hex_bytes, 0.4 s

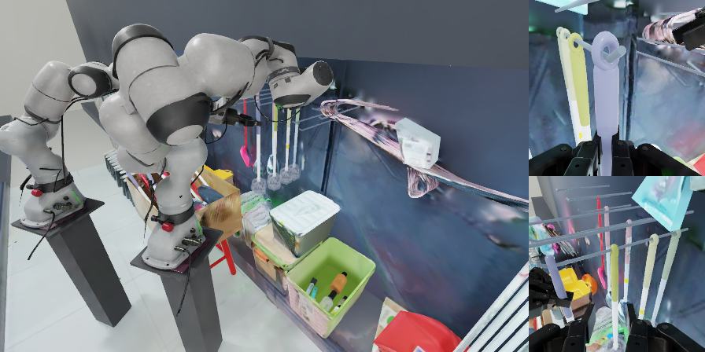R 92 243 1011, -20 47 86, 97 -1 24, 38. L -25 333 1084, 92 29 25, 26 -1 -96, 12. Camera 1408, 0 50 87, 100 0 0

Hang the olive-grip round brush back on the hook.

80080080080080080090E8227C188B8BF83A7BFFE8
